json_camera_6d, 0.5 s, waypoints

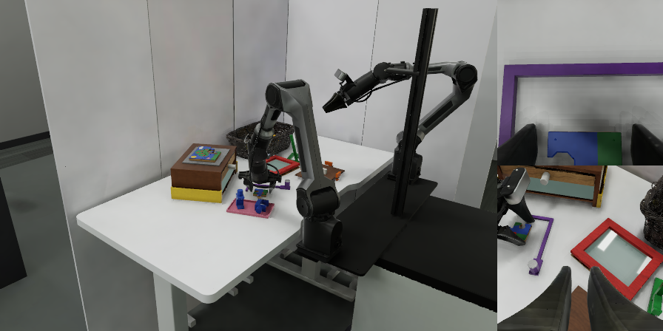R 273 -200 1437, -82 53 21, -1 -39 92, 12. L 43 79 1419, 9 59 81, 98 8 -17, 58. Camera 636, 1 -92 -38
{"right": {"position": [0.273, -0.200, 1.437], "rotation": [-0.568, -0.756, -0.325, -0.013, -0.386, 0.922], "gripper": 0.012}, "left": {"position": [0.043, 0.079, 1.419], "rotation": [0.166, -0.806, 0.568, 0.982, 0.082, -0.171], "gripper": 0.058}}

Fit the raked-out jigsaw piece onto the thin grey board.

{"right": {"position": [0.273, -0.200, 1.437], "rotation": [-0.568, -0.756, -0.325, -0.014, -0.387, 0.922], "gripper": 0.012}, "left": {"position": [0.038, 0.091, 1.396], "rotation": [0.166, -0.808, 0.566, 0.982, 0.082, -0.171], "gripper": 0.059}}
